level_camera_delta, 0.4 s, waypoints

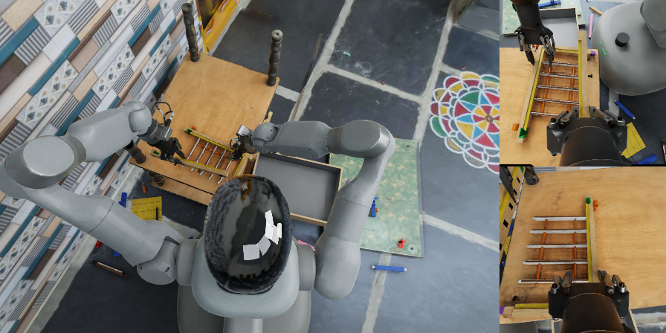R -63 1156 512, -45 87 20, 42 1 91, 52. L -239 1068 433, 32 94 -10, -31 1 -95, 20. Camera 1533, 2 93 36, 100 -2 0

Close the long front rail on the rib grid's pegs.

R500500500500500500460 L511562439503512509480
